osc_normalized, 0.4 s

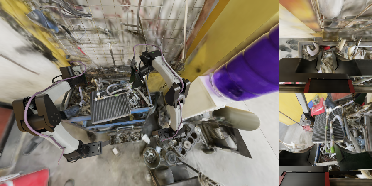R 349 -47 218, -30 89 -34, 88 13 -45, 66. L 516 338 43, 66 -3 -75, -3 -100 2, 40. Camera 50 -6 731, 40 -15 -90, -17 -98 8

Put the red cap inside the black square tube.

[0.000, -0.001, 0.000, 0.000, 0.000, 0.000, -0.53, 0.072, 0.004, -0.085, 0.000, 0.000, 0.000, 0.07]
